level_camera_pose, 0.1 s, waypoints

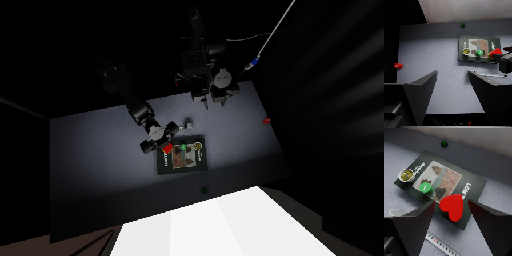R -121 822 148, 35 82 -45, -79 1 -61, 63. L 97 679 296, 10 86 -50, -98 1 -18, 61. Camera 914, 0 96 28, 100 0 0
R470706287535582455421501439063 L524670324510586450402501482061

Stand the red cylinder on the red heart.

R453691291531582452416501446073 L524670324509586450402501482062
